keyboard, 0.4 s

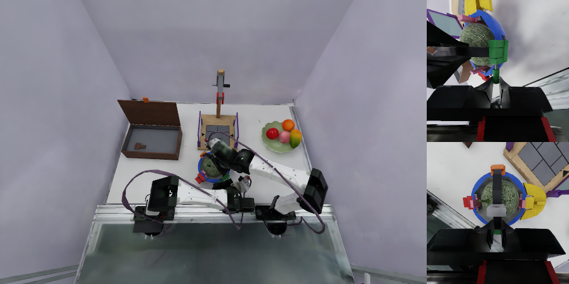R 45 815 327, -37 84 40, 75 2 66, 18. L 34 862 246, -4 67 75, 52 65 -55, 15. Camera 973, 1 87 50, 100 -2 0

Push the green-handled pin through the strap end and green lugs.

R> d2 w1 x18 L> d6 w3 x15
